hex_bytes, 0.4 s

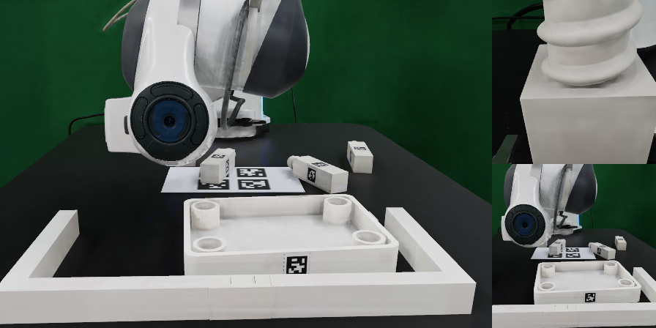R -89 140 680, -8 21 97, 100 -1 9, 30. Camera 232, 0 28 96, 100 -1 0

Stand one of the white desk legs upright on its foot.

70680082E800800800C64
